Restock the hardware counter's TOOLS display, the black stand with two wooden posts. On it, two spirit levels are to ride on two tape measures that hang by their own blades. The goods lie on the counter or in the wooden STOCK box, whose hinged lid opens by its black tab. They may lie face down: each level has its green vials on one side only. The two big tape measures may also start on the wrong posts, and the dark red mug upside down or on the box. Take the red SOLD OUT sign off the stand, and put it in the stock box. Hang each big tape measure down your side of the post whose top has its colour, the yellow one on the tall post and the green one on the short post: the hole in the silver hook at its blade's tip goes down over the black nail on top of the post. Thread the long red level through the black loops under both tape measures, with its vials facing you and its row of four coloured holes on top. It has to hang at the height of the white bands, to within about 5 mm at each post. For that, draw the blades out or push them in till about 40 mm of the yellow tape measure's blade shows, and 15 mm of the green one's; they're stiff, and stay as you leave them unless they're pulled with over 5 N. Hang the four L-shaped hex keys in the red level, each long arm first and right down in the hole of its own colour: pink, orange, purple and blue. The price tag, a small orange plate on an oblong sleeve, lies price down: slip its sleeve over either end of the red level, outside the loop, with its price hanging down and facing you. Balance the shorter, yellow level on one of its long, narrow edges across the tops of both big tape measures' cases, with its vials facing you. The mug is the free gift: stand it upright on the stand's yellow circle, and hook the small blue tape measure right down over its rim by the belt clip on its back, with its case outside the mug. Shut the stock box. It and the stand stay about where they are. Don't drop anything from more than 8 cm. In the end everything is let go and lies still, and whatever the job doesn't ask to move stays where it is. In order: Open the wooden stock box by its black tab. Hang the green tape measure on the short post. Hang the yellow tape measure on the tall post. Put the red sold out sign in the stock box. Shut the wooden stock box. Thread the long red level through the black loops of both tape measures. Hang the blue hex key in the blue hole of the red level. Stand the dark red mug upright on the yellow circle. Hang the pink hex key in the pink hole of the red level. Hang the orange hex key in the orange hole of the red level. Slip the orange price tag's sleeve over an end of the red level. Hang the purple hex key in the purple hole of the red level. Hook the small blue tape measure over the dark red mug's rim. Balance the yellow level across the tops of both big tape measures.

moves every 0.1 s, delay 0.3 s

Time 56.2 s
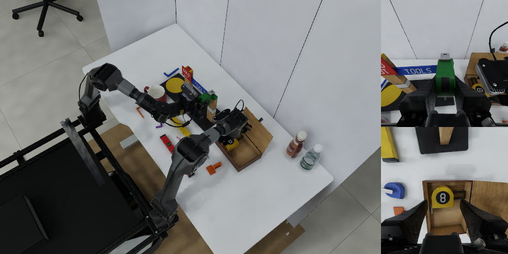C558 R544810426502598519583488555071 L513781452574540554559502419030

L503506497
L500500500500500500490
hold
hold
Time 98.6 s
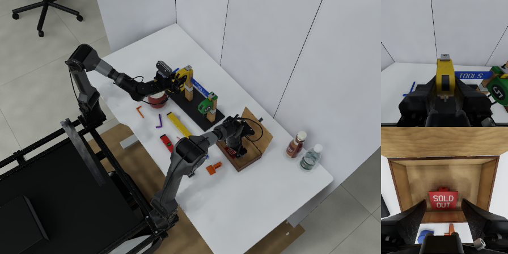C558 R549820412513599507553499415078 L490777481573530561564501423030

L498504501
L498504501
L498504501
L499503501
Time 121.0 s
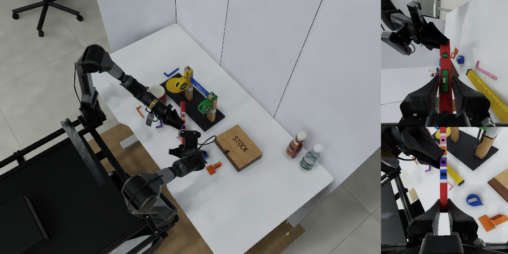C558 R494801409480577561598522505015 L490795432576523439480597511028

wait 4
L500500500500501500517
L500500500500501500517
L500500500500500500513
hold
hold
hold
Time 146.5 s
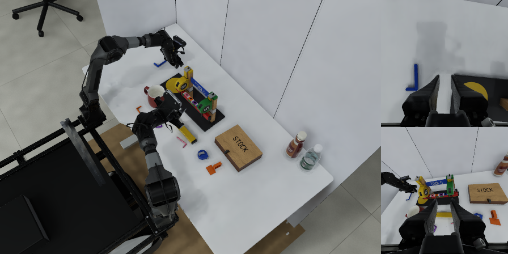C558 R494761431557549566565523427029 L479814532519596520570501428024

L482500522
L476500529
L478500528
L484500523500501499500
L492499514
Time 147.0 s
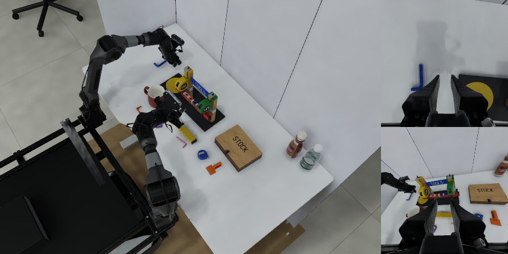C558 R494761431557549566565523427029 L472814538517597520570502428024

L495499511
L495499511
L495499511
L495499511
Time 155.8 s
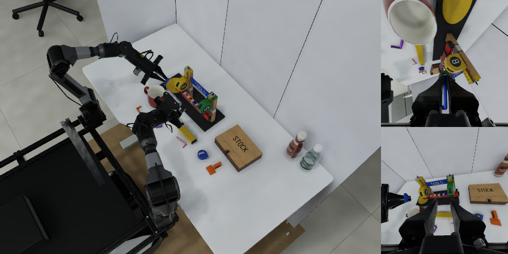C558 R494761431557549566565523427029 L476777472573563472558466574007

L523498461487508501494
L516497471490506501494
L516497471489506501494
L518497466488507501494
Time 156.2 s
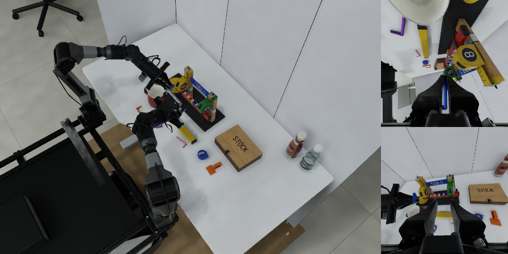C558 R494761431557549566565523427029 L481778463569561461563476574007

L520498461487508501494
L515497469490507501494
L512495473491507500494
L511495475492507500494
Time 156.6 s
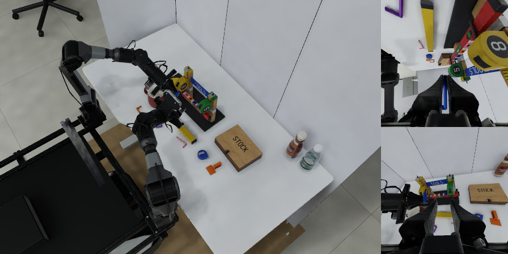C558 R494761431557549566565523427029 L487779455566558452566485574007

L510495476492507500494
L508495478493506500494
L506494481494505499494
L505494483495505499494
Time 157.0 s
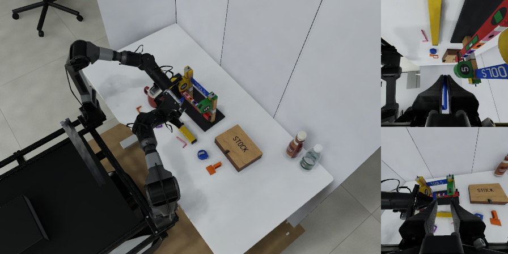C558 R494761431557549566565523427029 L491780448563554444570493571007

L505494485496505499494
L504494486496505499494
L504493486496505499493
L504493485496505499493
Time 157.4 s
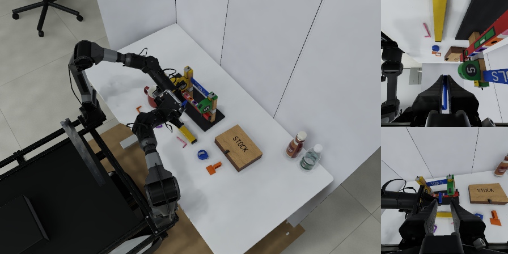C558 R494761431557549566565523427029 L493781445561552440571497570008

L502493488497504499493
L501493491498503498493
L500493493498503498493
L500493493499503498493
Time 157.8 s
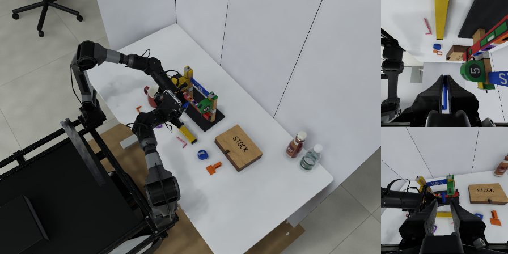C558 R494761431557549566565523427029 L494781442560551438572499569008

L499494494499503499493
L499494494499503499493
L499495495
L500497496
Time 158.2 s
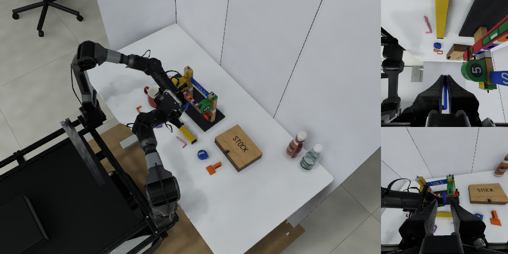C558 R494761431557549566565523427029 L494780442560550437573499569008

L500498498
hold
hold
hold
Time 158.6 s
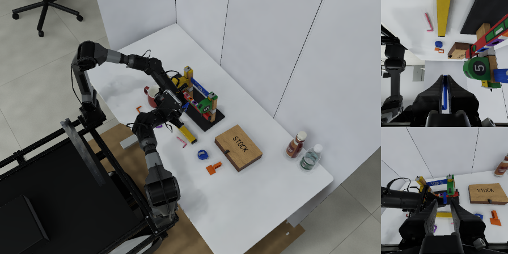C558 R494761431557549566565523427029 L494779440559549436574499567008

hold
R504502504
R510505509499499500500
R509504508
R509504508
R508505508
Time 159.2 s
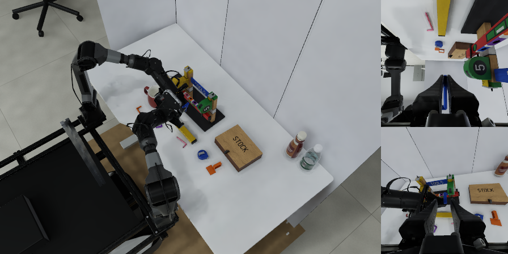C558 R495761432557549566565524428029 L494779440559549436574499567008

R507504507
R506504507
R506503506
R506503506
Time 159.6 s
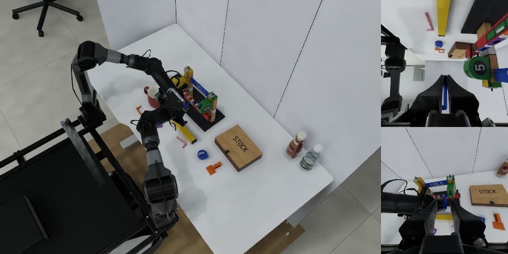C558 R497763435556549566565524428029 L494779440559549436574499567008

R506502506
R506502507
R507502507
R505500505
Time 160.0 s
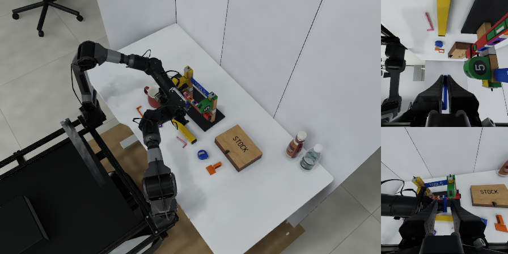C558 R499765436556550566565523428029 L494779440559549436574499567008

R503499503
R502498501
R503497501
R502497501
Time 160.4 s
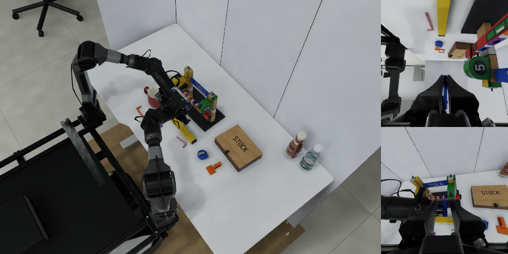C558 R500766438556550566565523428029 L494779440559549436574499567008

R502498501
R502498500500500499471
R502498500500500499471
R501498500500500500486
R500498501501500500492
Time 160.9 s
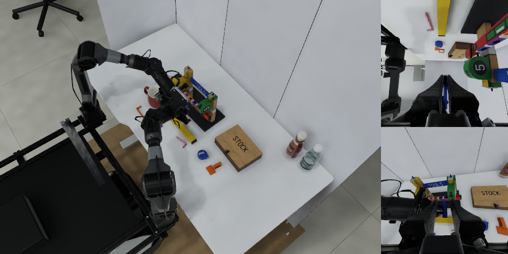C558 R500766438556550566565522428015 L494779440559549436574499567008

R500498501501500500492
R500498501500500500492
hold
hold
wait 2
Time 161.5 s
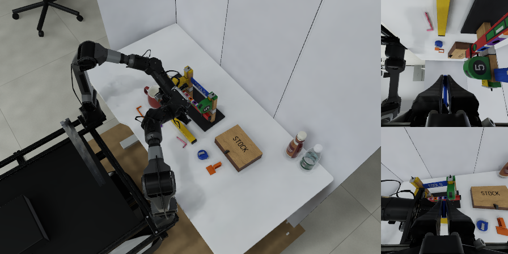C558 R500766438556550566565522428009 L494779440559549436574499567008

hold
hold
hold
hold
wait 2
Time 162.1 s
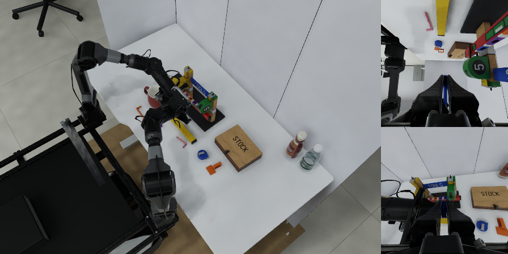C558 R500766438556550566565522428009 L494779441559549436574499567007

L499501499500500500514
L499501499500500500512
L499501499500500500508
R500502498
R500503498 L501500502
R500503499 L501499502
R500503499 L493493510
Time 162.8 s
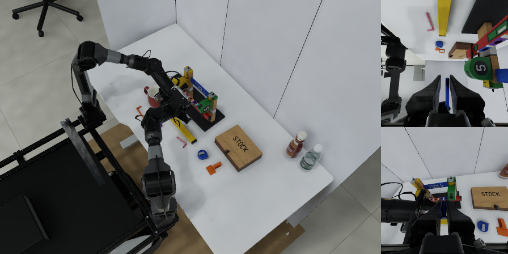C558 R500765439556549566565523428009 L494779440558549435575499567018

R500502499 L485487519
R500502499 L478483526499498500500
L474483528
L471492529497495499500
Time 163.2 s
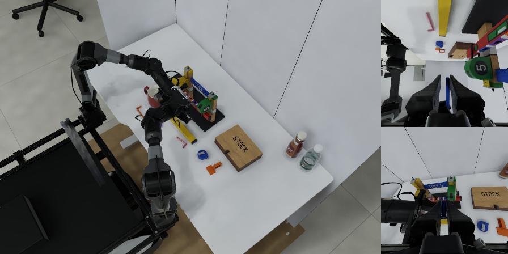C558 R500765438556550566565522428009 L491777443559549435574499567018

L468500530495493497500
L477502522496494497500
R504505511497505497492 L478502521496494496500
R509511521494509495492 L475502524495492495500
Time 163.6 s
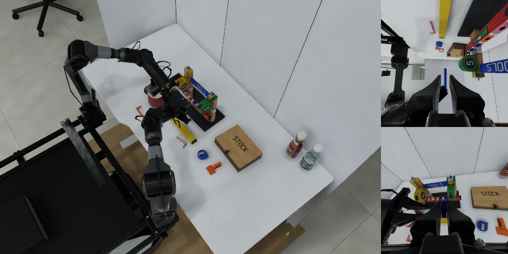C558 R500766438556550566565522428009 L483775452562547437571500571018

R510511520494510495492 L478502520495494495500
R512511522493511494492 L477502521495493495500
R513510523492512494492 L476502523494493495500
R512508520493511494492 L478501520495493495500
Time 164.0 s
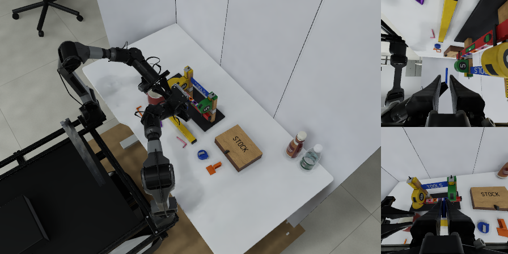C558 R502769443562551560562516423009 L475777459569541441564502577018

R512509518494510494492 L487499511497496496500
R512507515494510494492 L495497504499499497500
R511506514495509495492 L498496501
R510503509496507496492 L499496500
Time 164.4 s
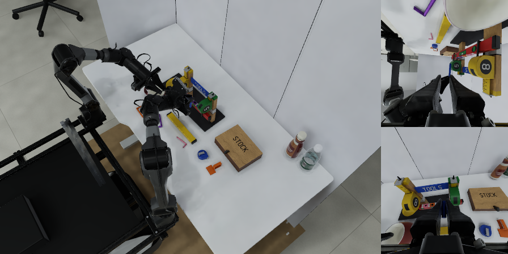C558 R505773450570552549554507416009 L468778466575535445558503581018

R511502506498507497492 L499497501
R513502503499507497492 L499497501
R513502502500506497492 L500497500
R513501501500506497492 L500498500
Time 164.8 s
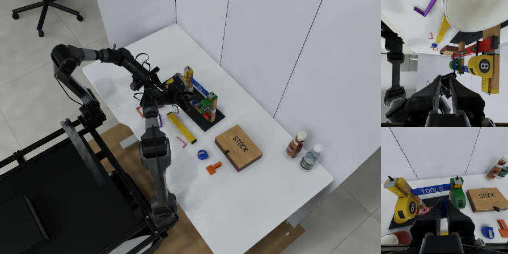C558 R506776455575551542548501412009 L468778466575534444559503581018

R513500502501506498492
R513500502502507498492
R511500501502506498492
R508499499501505499492
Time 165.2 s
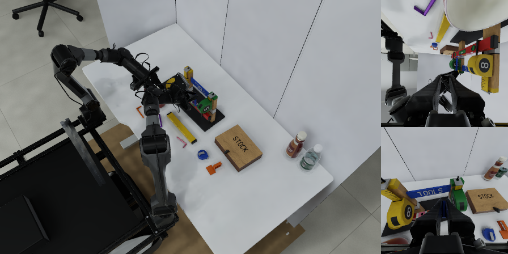C558 R509777456578549538545499410009 L468778466575534444559503581018

R506497498501503499492
R506496498501503499492
R506497498
R506497498
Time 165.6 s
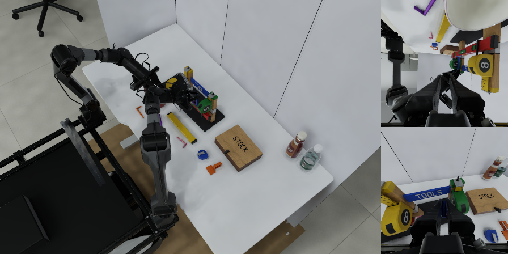C558 R510778457580548537542500409009 L468778466575534444559503581018

R504498498
R502498499
hold
hold
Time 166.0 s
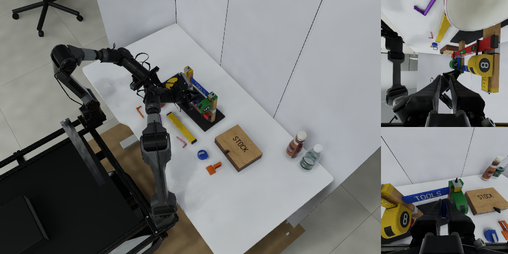C558 R511778456580548535540500408009 L468778466575534444559503581018

hold
hold
R501503498
R501505496
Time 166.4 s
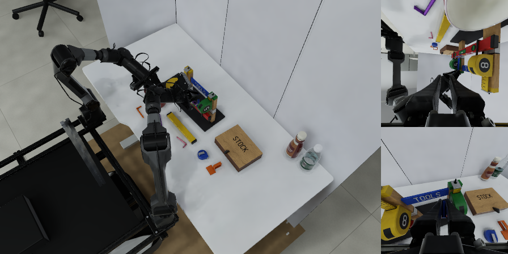C558 R512777456581547535539500408009 L468778466575534444559503581018

R501505497
R500504498
R499502499
hold
R499501499
hold
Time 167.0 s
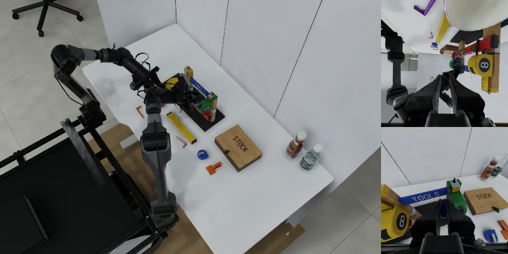C558 R512778455581547534539500408009 L468777466575534444559503581018

hold
hold
hold
hold
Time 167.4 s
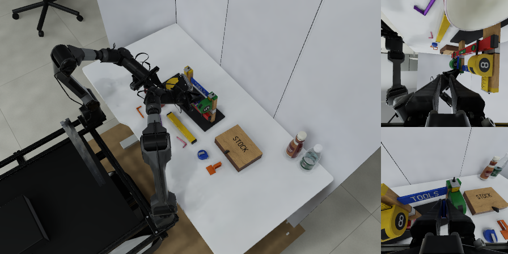C558 R512779455581547534539499408009 L468777466575534444559503581018

hold
hold
hold
hold
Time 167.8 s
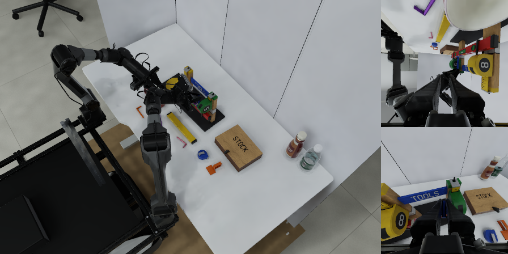C558 R512779455581547535539500408009 L468777466575534444559503581018

R500503500
R500505500
R500507500
R500507501
R500508501
R500510501
R500510501
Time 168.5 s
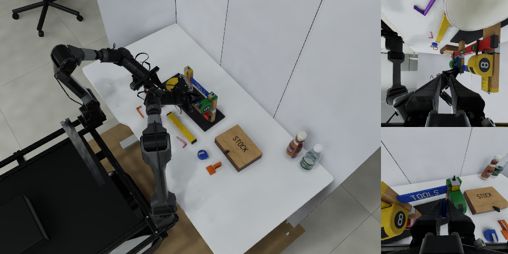C558 R512780455581548535540500408009 L468777466575534444559503581018

R500511502
R500513502
R500513502
R500514502
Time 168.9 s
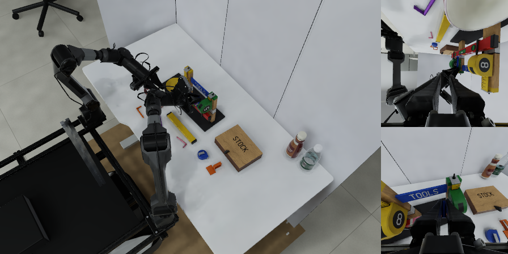C558 R512781455581547535539501408009 L468777466575534444559503581018

R501514502
R501513501
R501513501
R501514501
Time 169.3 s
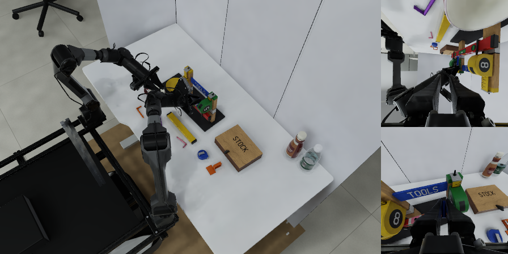C558 R512784455581547535540501408009 L468777466575534444559503581018

R501513501
R501513501
R501514501
R501513501
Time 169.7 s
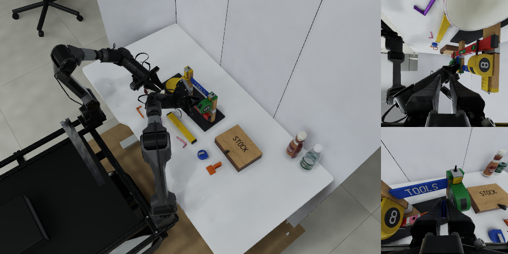C558 R512786455581547536540501408009 L468777466575534444559503581018

R501510501
R501508501
R501506501498500500514
R501506501498500500509
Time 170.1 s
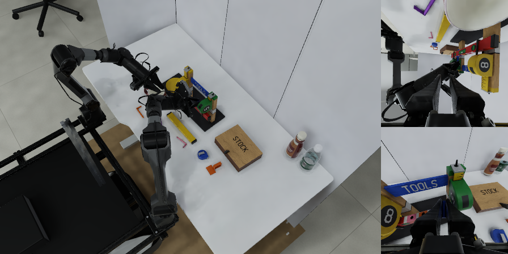C558 R512789455581547536540501408009 L468777466575534444559503581018

R501506500498500500506
R501505500
R501503500
R501502500
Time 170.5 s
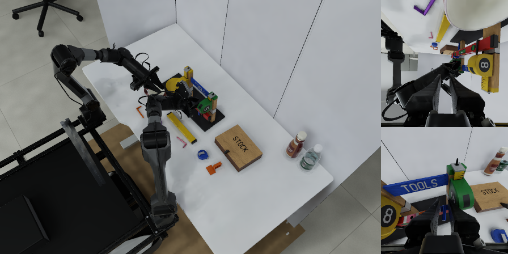C558 R512789455581548535540501408018 L468777466575534444559503581018

R498500499
R495498498
R493496497
R491495496
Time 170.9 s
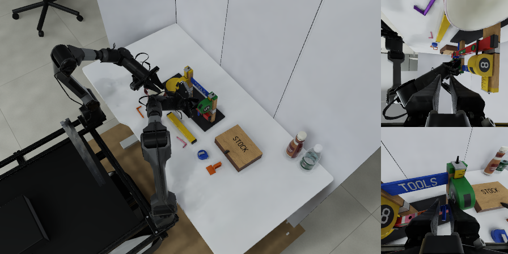C558 R512790455581548535540500408018 L468777466575534444559503581018

R490494494
R491492493
R491491492
R492491492
R491491492
R491491492
